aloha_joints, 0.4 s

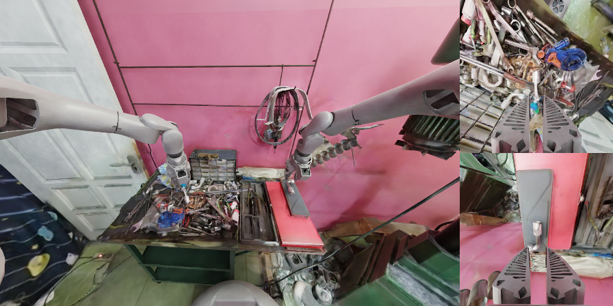R joints 74 -39 -153 -88 -26 29 32, 622 -327 139, 33 -12 -94, 10 99 -9, 43. L joints -71 51 139 -105 7 -8 -59, 552 280 148, 21 12 -97, -51 86 0, 33. Base. Camera 46 24 649, 86 1 -50, 1 -100 0
[-1.231, 0.891, 2.422, -1.825, 0.122, -0.148, -1.028, 0.27, 1.286, -0.674, -2.665, -1.537, -0.457, 0.512, 0.555, 0.36, 0.000, 0.000, 0.000]

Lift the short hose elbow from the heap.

[-1.180, 0.868, 2.424, -1.793, 0.142, -0.136, -0.986, 0.20, 1.286, -0.674, -2.665, -1.537, -0.457, 0.512, 0.555, 0.37, 0.000, 0.000, 0.000]
